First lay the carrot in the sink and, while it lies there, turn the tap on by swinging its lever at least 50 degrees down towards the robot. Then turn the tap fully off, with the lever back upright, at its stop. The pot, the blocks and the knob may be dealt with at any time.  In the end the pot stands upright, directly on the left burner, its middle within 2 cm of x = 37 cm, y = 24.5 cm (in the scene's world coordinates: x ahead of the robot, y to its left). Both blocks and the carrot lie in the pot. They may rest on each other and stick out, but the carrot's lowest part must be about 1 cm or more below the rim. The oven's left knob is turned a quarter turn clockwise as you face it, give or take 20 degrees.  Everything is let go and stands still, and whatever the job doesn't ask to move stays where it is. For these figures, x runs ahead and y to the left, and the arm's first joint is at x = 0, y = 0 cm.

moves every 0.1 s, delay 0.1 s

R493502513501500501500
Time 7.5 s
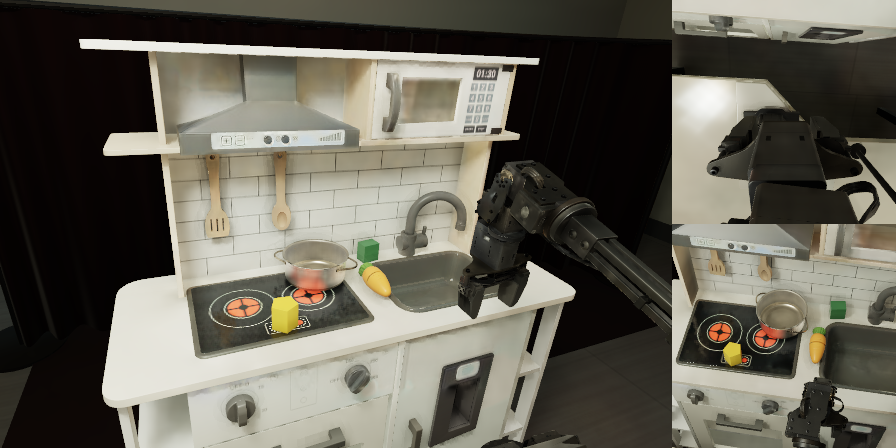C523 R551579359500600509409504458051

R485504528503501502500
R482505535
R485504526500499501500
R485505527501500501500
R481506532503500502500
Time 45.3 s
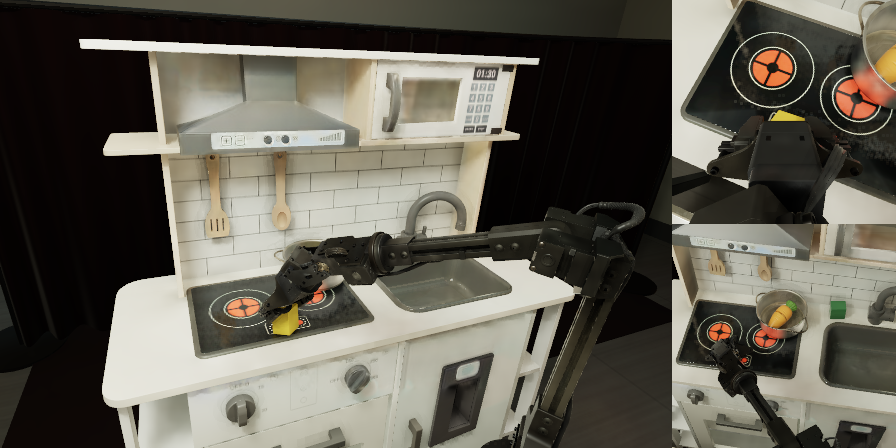C523 R483597384457578545430502428038

R524457542502487505490
R527462545502487504490
R526470545502488503490
R525477544502490502490
R521484535501493502490
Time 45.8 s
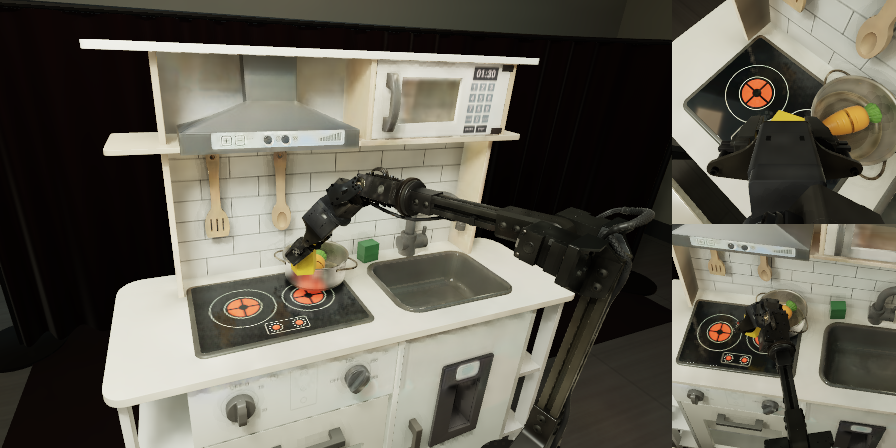C523 R489581399441576528458500409038

R520488533501493502490
R519490532502490502490
R519491532502492502490
R516494523502497501490
R512499516502497501490
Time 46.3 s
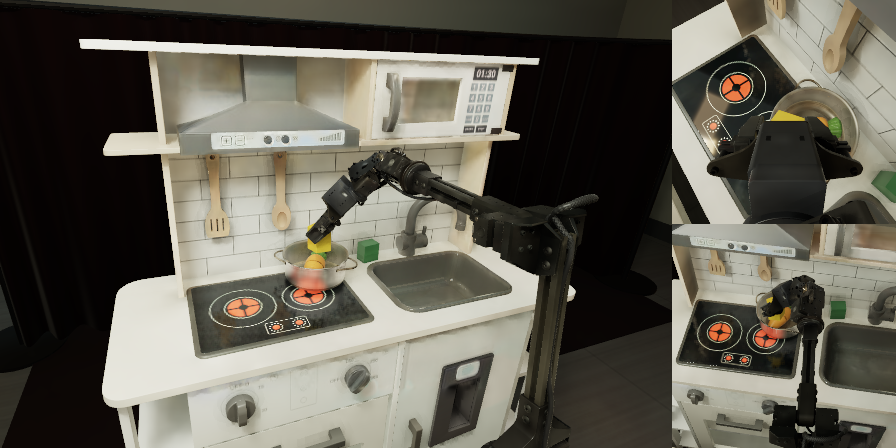C523 R494579412436576515475499403038

R510501511502495501490
R510501511502496501490
R509499510503497501490
R508497509503497502490
R508496508502497502490
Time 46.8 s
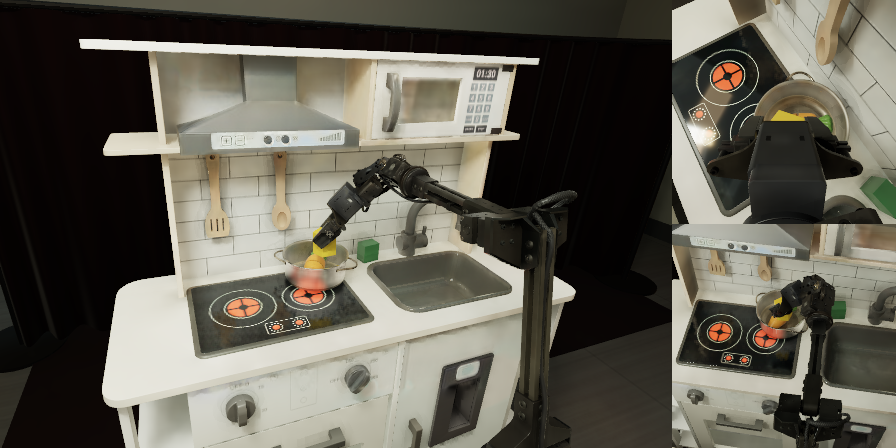C523 R496584415435576509484498401038

R509497508502498501490
R508497508503498501490
R508495507503498502490
R507493506503500502490
R507491505503501501490
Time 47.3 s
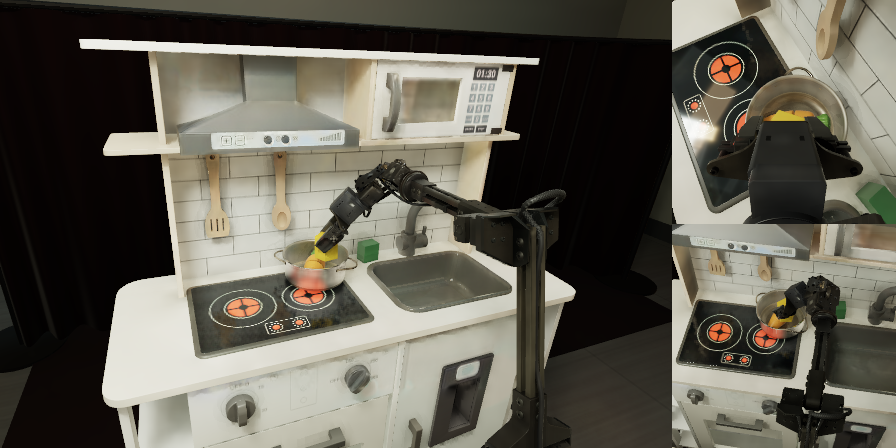C523 R497587417435576505490498401038

R506490504503501501490
R506489504503501502490
R506490504503501501490
R506489503503501501490
R505492502
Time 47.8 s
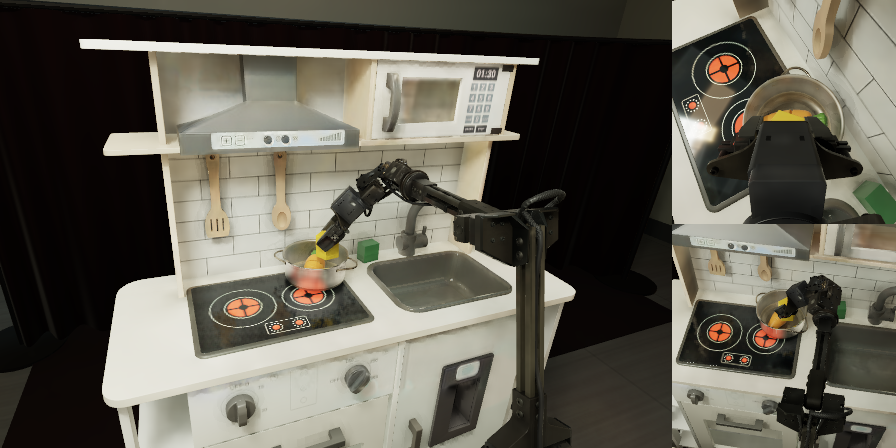C523 R497586418435575506489498401038

R502495501
R501497501
R501497500
R501498500
hold
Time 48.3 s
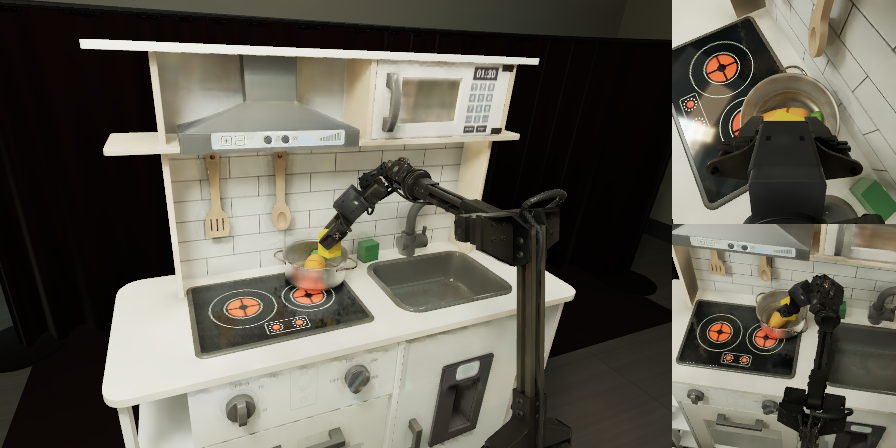C523 R498585419434575507489499401038

hold
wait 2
R501501504
R502503508
R502516506
R501525503
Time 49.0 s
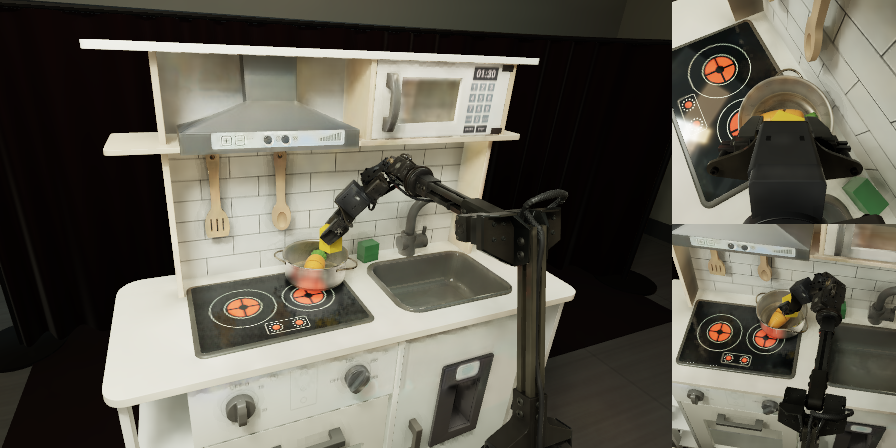C523 R498584420434574508490502401038

R500525501
R500523500
R500521501
R500519501
R500518501
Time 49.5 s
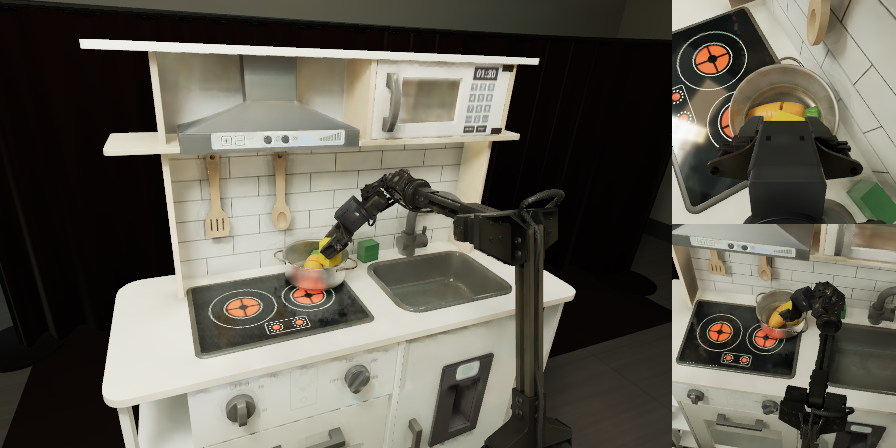C523 R498591420433574508490502400038

R500516500
R500514500
R500512500
R500512500
R500513500
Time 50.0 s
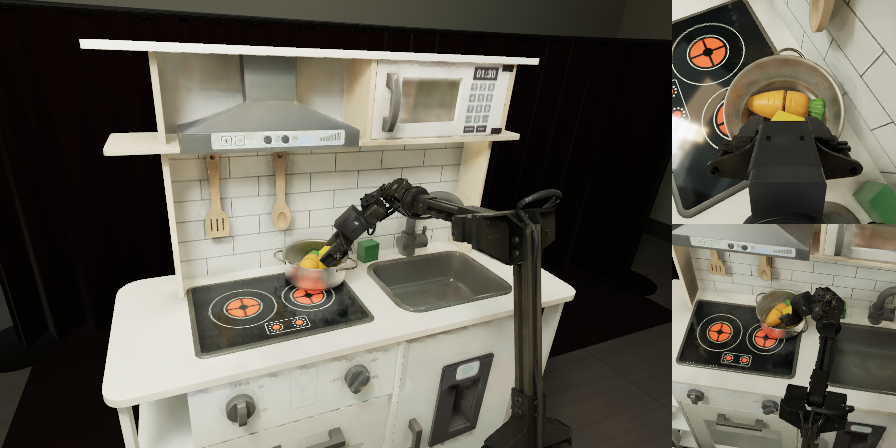C523 R498595420433574508490502400038

R500513500
R500510500498501500514
R500509500498500500506
R501509500
R501509500
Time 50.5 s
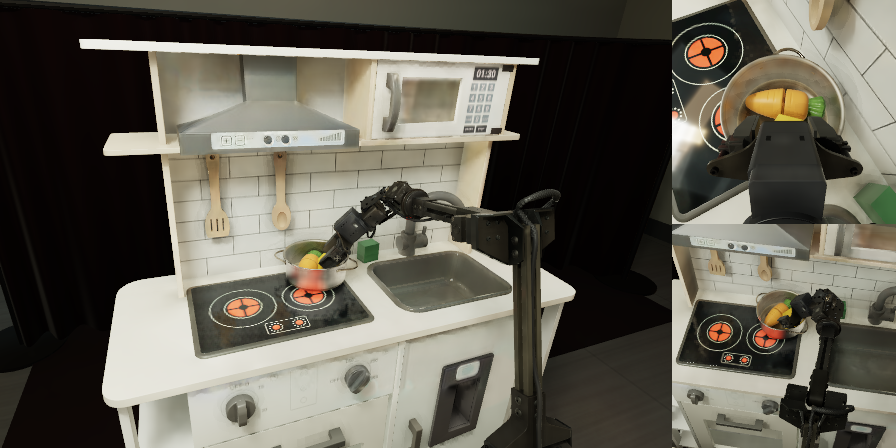C523 R498596420433573508490502400045

R501508500
R501508500
R501507499
R501506500
R501505500
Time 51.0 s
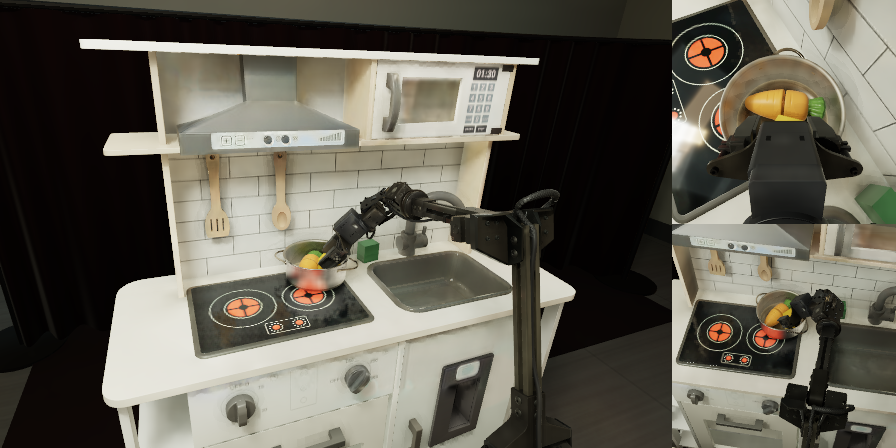C523 R498596420432573508490502400045

R501503500
R500502500
hold
hold
hold
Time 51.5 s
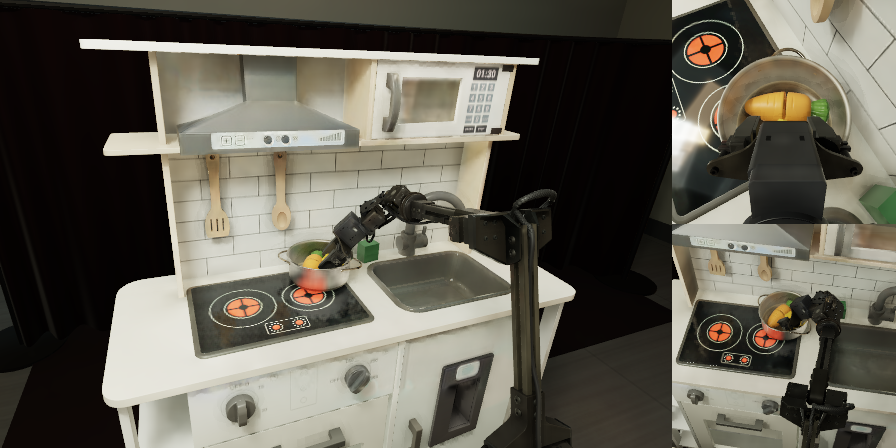C523 R498598420432573506491500400044

hold
R501479501
R501459500
R500457486501501492500
R498463471501501485500
R489469466501499486483
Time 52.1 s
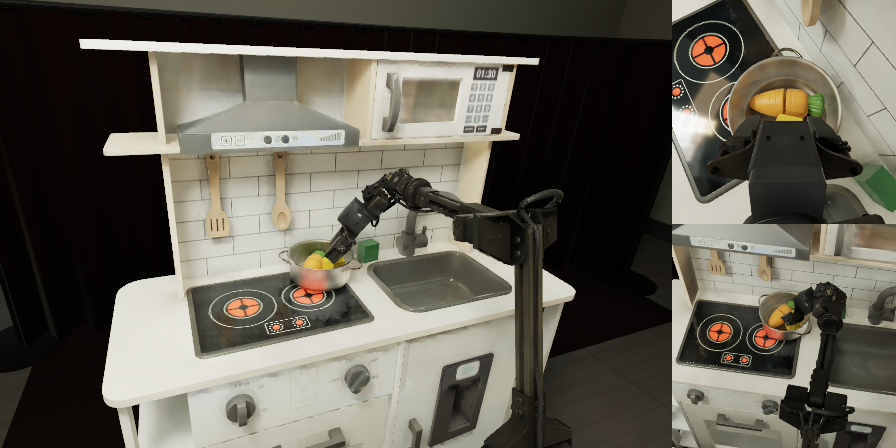C523 R502591419442581506484496401044

R476475466502496489483
R476482470501496491490
R481486478501496495500
R484494487501496496500
R486500493501497495500
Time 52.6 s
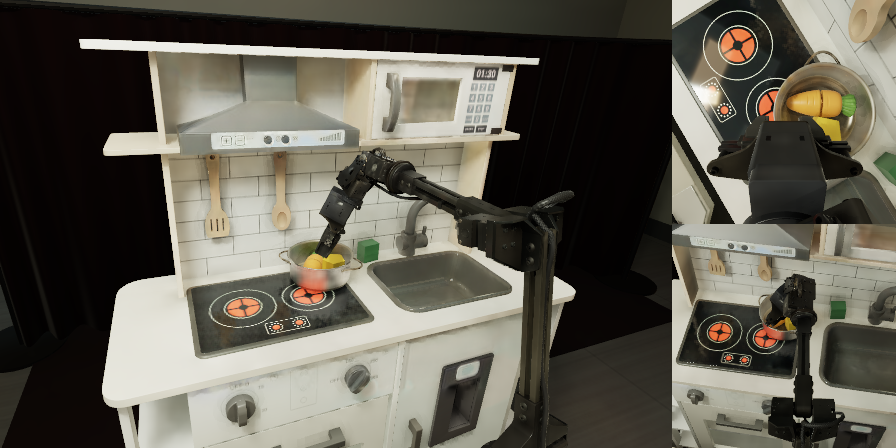C523 R497586408458591505484498401028

R486502494500498495500
R486503494499498496500
R487503495499497497500
R488502495500498497500
R489502495500498497500
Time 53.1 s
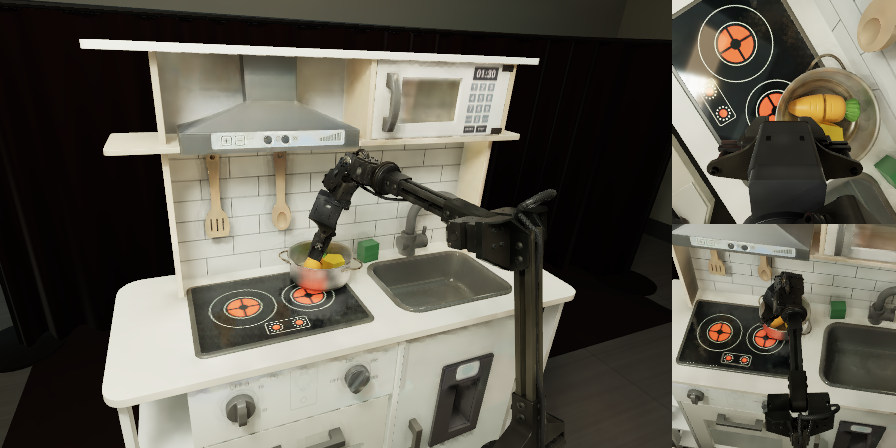C523 R495588408466594506483500401028

R488501494500498497500
R489500494
R491498494
R493496495
R494495496
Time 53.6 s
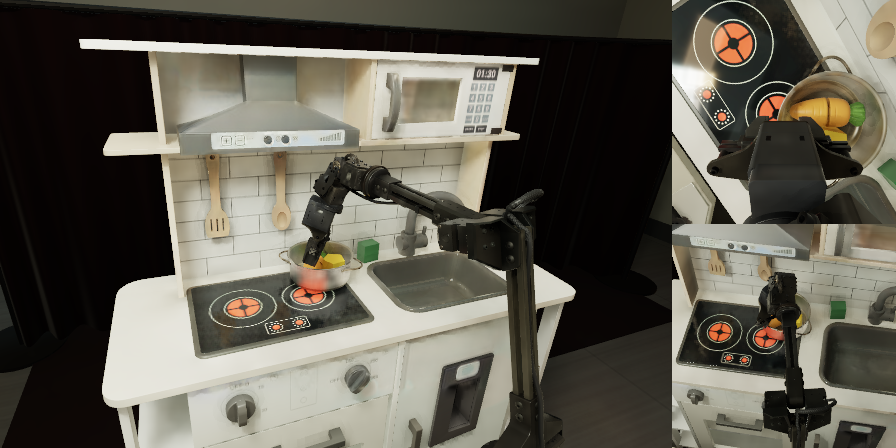C523 R493590408470595505483500401028

R494495495
R494495495
R495497496
R497497498
R499498499
hold
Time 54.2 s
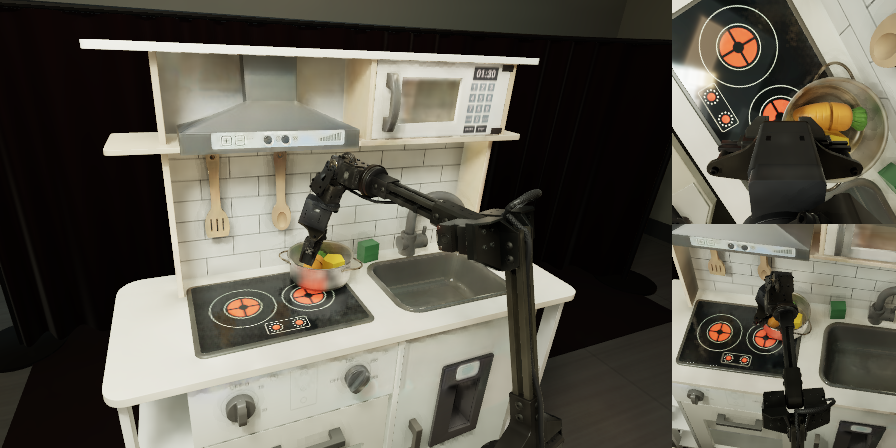C523 R492589407469595505485500401028

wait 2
R506501500
R513503500
R510510502
R506513501
R505513503
R504510503
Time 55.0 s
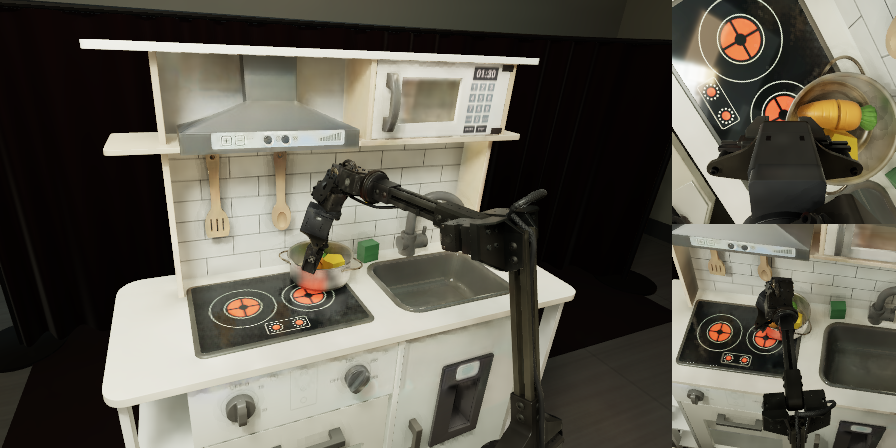C523 R493593406470595504486500401028

R504509503
R504509503
R504506503
R504506503
R504508503
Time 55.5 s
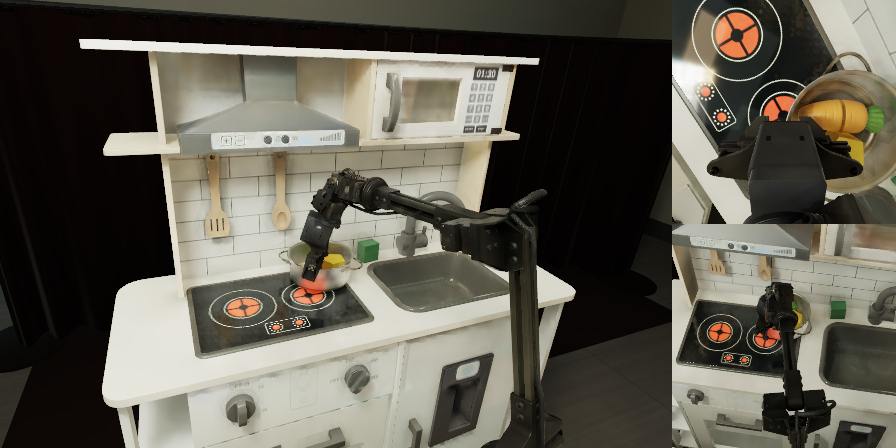C523 R493596406470595504486500401028

R504508502
R504506502499501500472
R504503503499501500472
R503502503500500501485
R503502502500501501492
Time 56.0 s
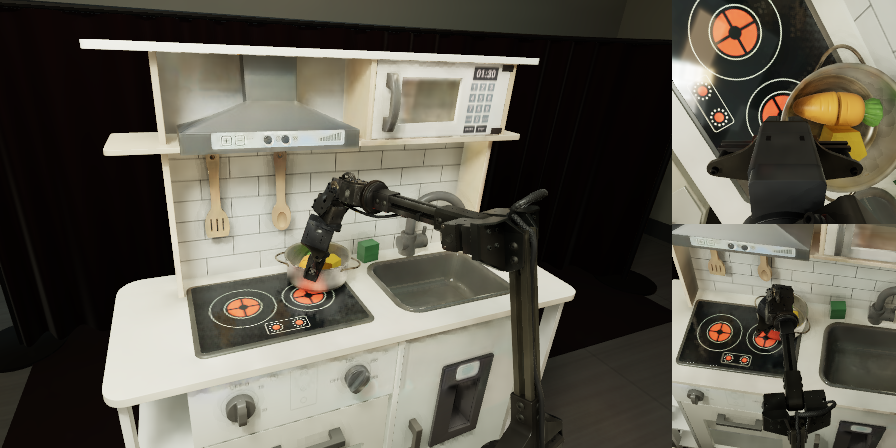C523 R493598406470595505487501401008

R503501502500501500492
R503501503500501500492
R503502502
R502501501
R502500502
R502501501
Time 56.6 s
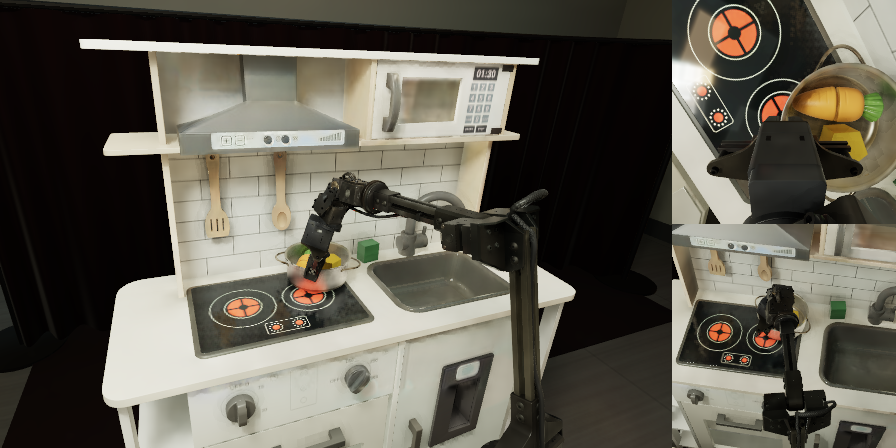C523 R493598406470595505487501401008

R502501501
hold
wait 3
R500488500
R500477500
R489475491
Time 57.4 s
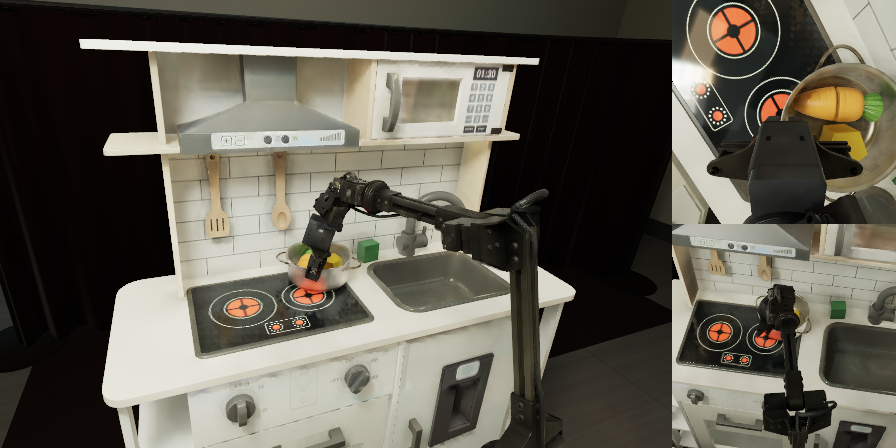C523 R494597406471596504486500401008

R476475484
R470481477
R462487470502495501493
R468491474502495501493
R469493475502495501493
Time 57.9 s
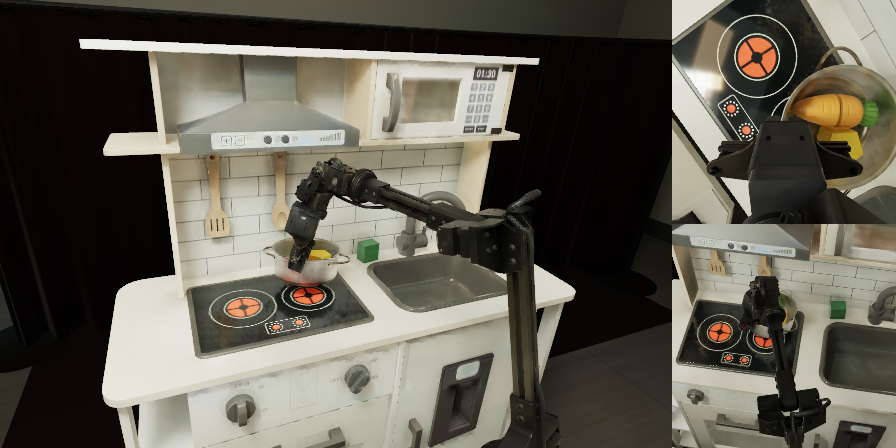C523 R486590400471596503482497402007

R467495473502496500493
R471495476502496500493
R469498473502496500493
R467499472502497501493
R471500475501496501493
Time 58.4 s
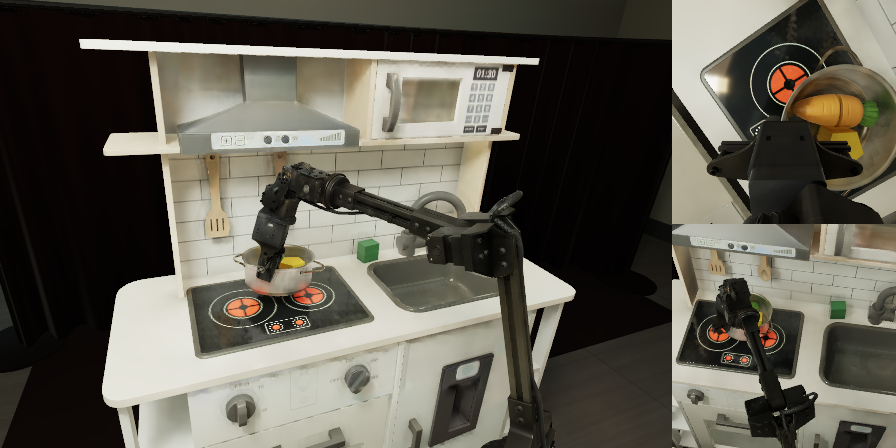C523 R475590391472596503481497402007

R473504476502495501493
R475506479503497501493
R478506480502497501493
R482505482501496501493
R489506488502497501493
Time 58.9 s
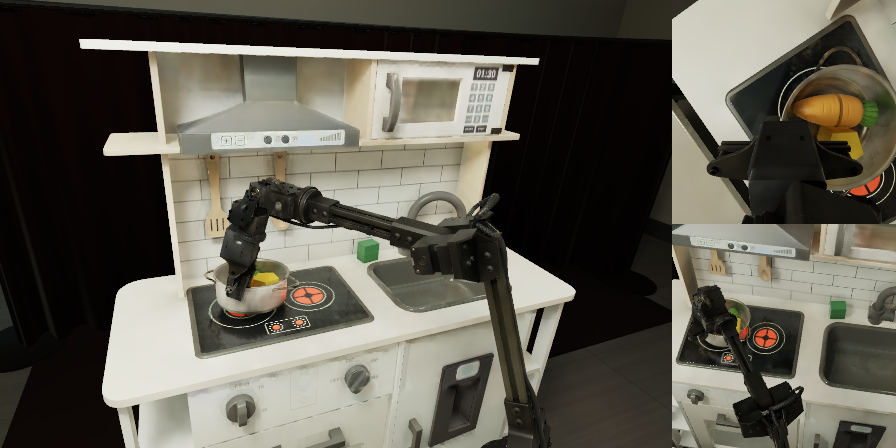C523 R466594383472596503483498402007

R493508492502497501493
R495507493
R496503493
R496505493
R496506493
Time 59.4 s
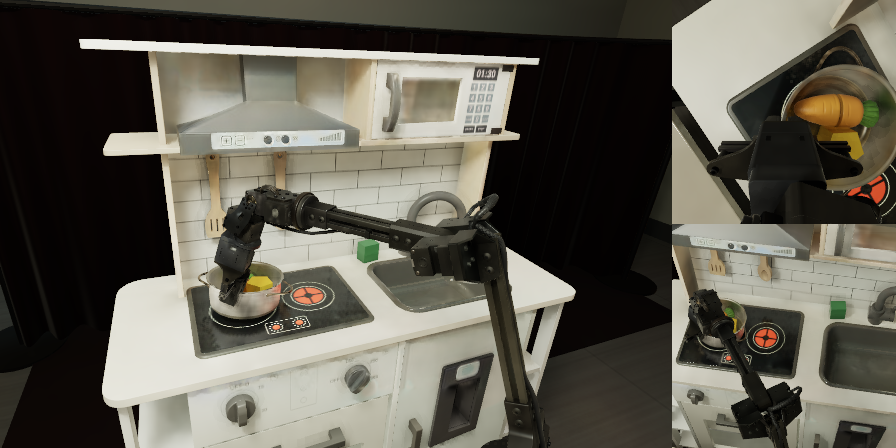C523 R464595383469595505483500402007

R497507492
R497510492
R497509492
R497508493499498498493
R498507493499498498493
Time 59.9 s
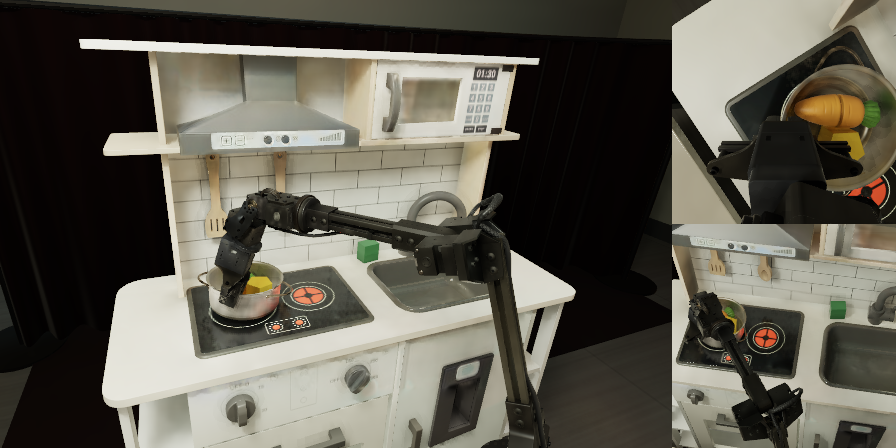C523 R464596383467594507483501401007

R498507493499498498493
R498507493499498498493
R497507493
R497506494
R498504495
R499504496
R498503497
R498502497
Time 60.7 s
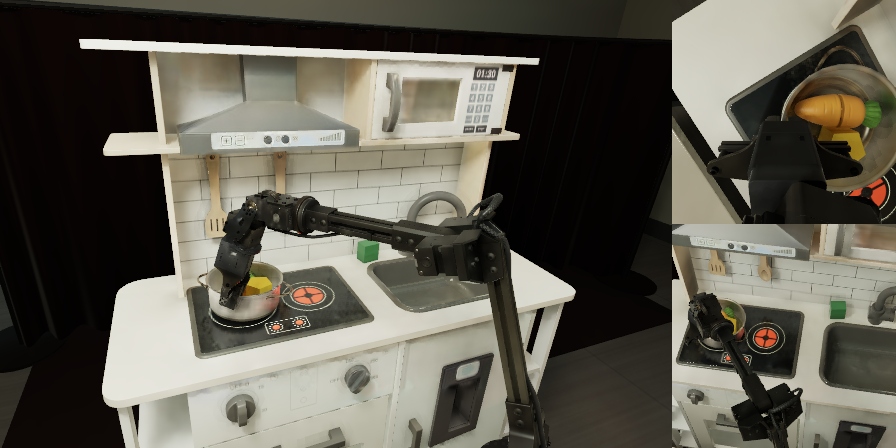C523 R464597382468594507484502401007

R499501497
R499501499
hold
hold
R500500499500500500520
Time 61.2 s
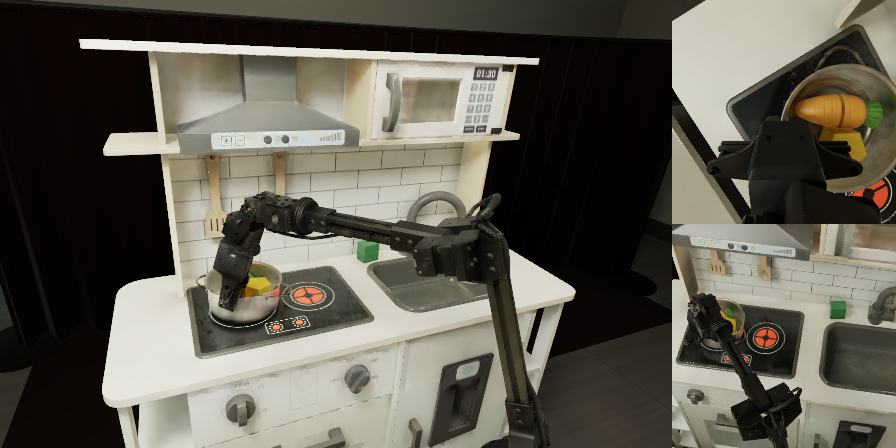C523 R464597382468595507485502401007

R499500499500500500520
R499499500500500500514
R501492504
R501491505502501502500
R501494504
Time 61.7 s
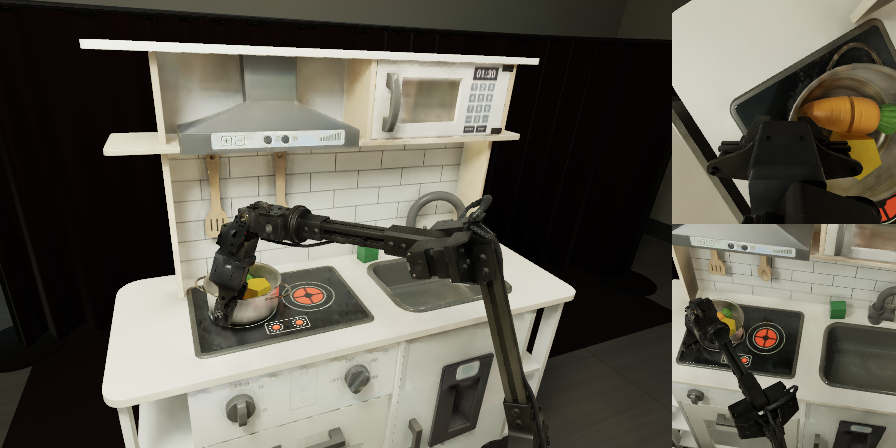C523 R463601380471596504486500401025

R502496504
R502497503
R501497502
R500475502
R500454501
R508460512502505503500
R518477521502509504500
R523485525502510503500
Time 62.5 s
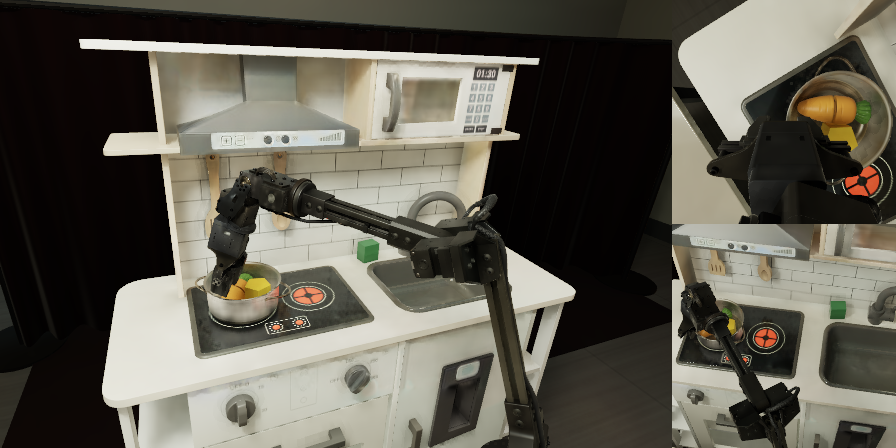C523 R464587381469595505484500401025

R526489530503512503525
R529496530502512503525
R529498531502512503514
R530498533502512503500
R530500532502512503500
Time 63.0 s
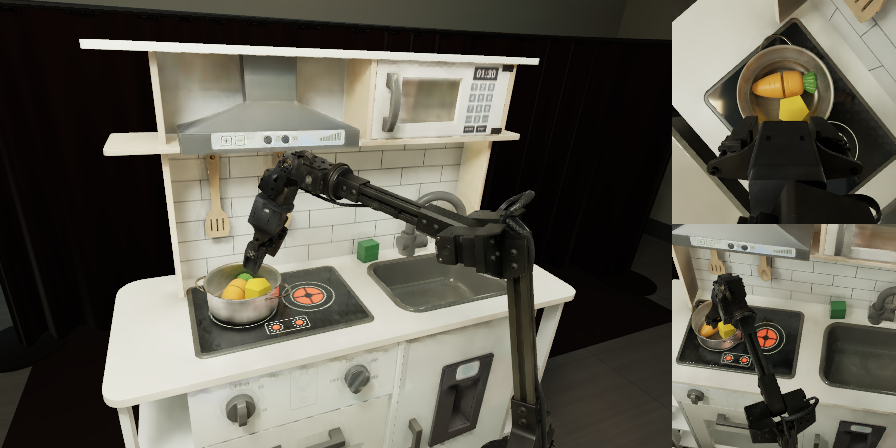C523 R475583394466593514467502406049

R531501531502512502500
R531502531502512502500
R531503531502512503500
R530503530502511503500
R530504530502511503500
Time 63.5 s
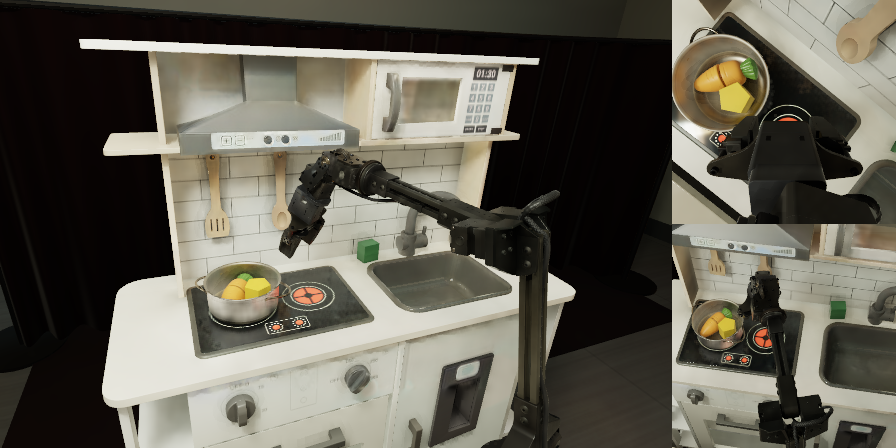C523 R488584408465590524449504414049

R531504530502512503500
R531505530502512503500
R530506530502511503500
R530507529501511503500
R531508529501511502500
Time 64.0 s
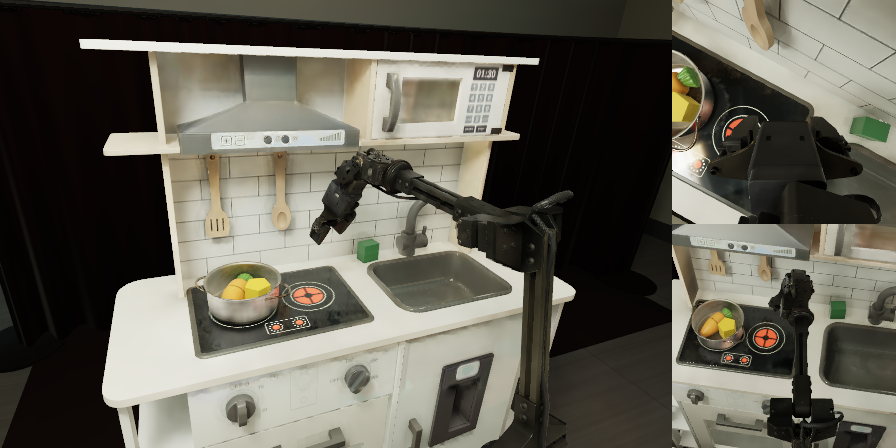C523 R501584421464587535434504425049

R530511530501511502500
R530512530501511503500
R528511528501511503500
R520508519500507501500
R516508516500506501500
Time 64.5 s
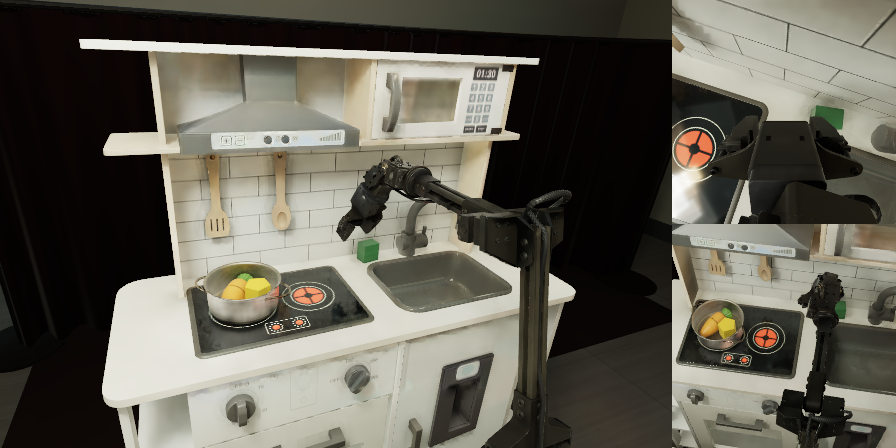C523 R513588433468585542423502436049

R513508516501506502500
R514509515501506502500
R513509513500505501500
R511507511500504501500
R509505510500504501500
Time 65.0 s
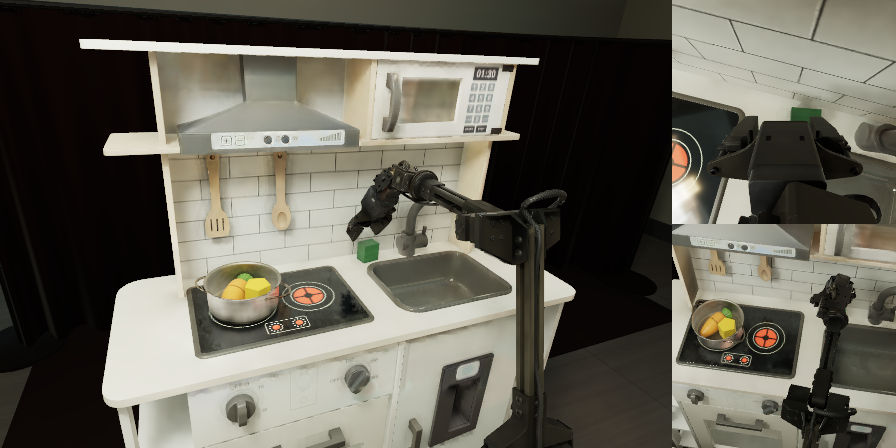C523 R518591438469584545419502442049

R508505509500504501500
R508505509501503501500
R509506508500503501500
R508505507500503501500
R506504506
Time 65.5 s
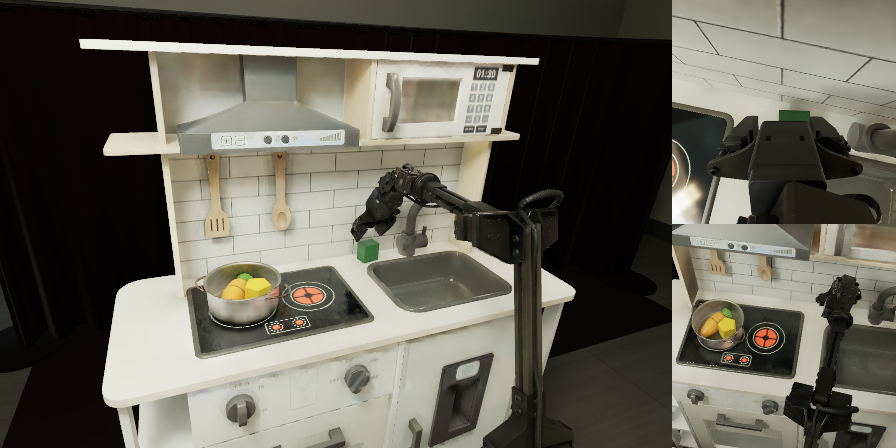C523 R520592441470583547417501445049

R504502504
R503502503
R503502504
R503502504
R503503503
R502502502
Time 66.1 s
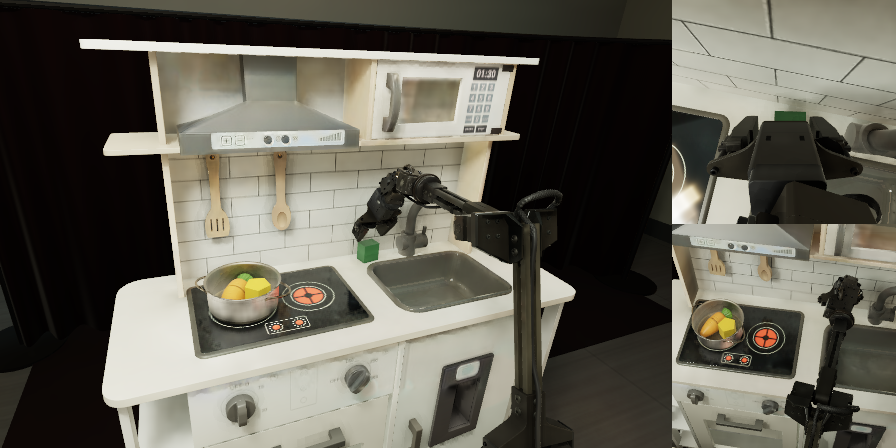C523 R521592442470583548416501446049

R502501501
hold
hold
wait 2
R500509501
R499516502
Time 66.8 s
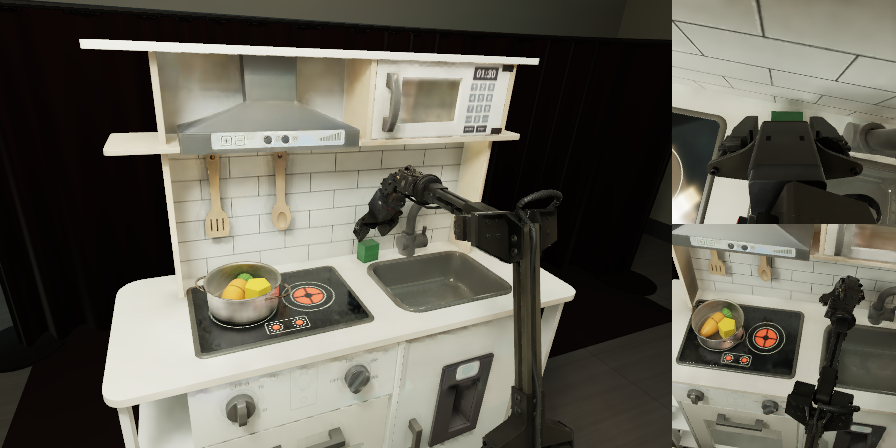C523 R521593443470582549415501447049

R500518501
R500518499
R501515499
R501512499
R500511499
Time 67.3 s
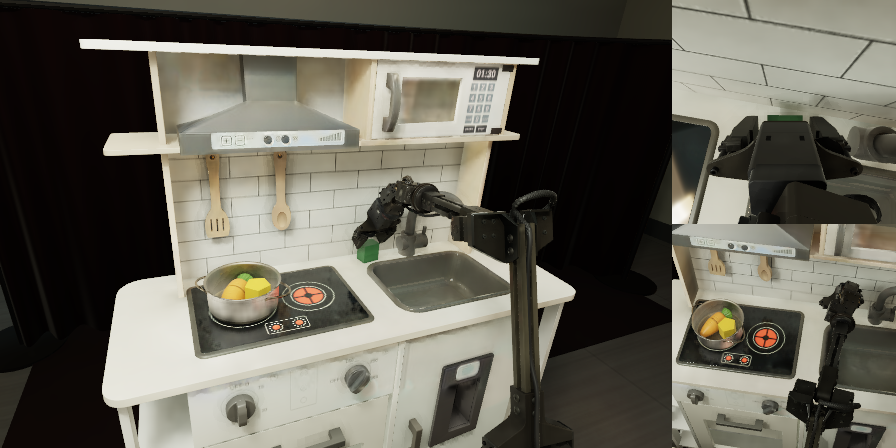C523 R521598444470581550415501448049

R500511499
R501509499
R501509499
R500509499
R500508499499499499476
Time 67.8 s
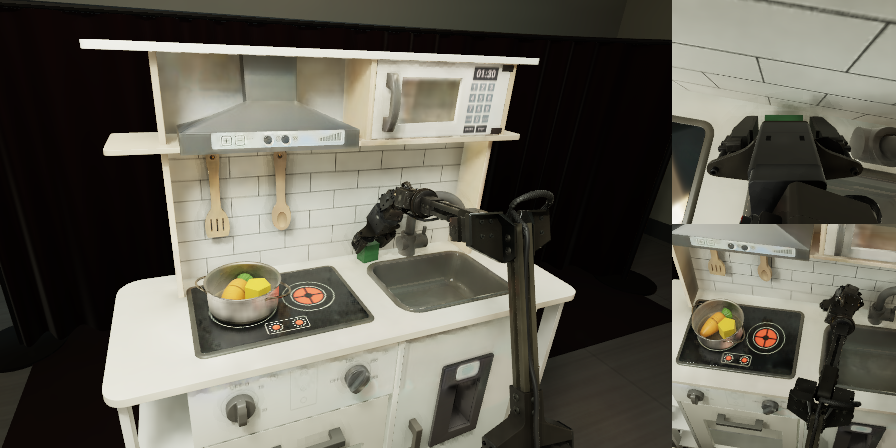C523 R521601445470581550415501448049

R500505498499499499476
R500503498499499500486
R500503498499499500490
R500504498499499499490
R501504498499499499490
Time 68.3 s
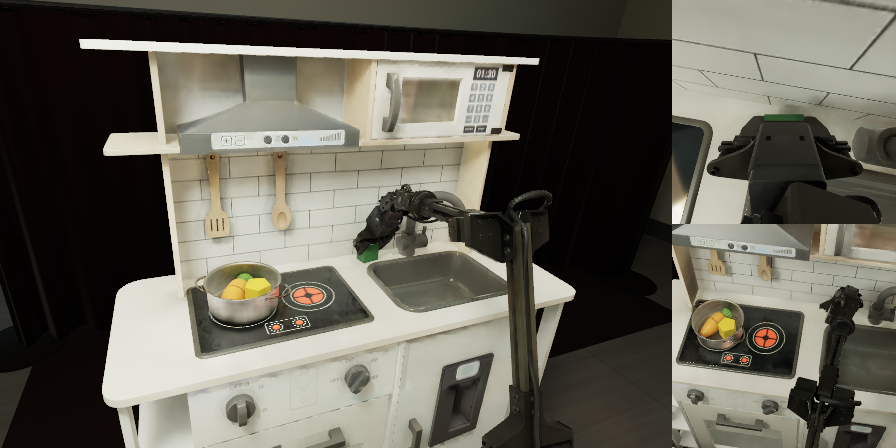C523 R521602445469581550415500447036

R501502498
R500503499
R500502499
R500502499
hold
R494484487500496499490
R487467475500493500490
R478468471500490500490
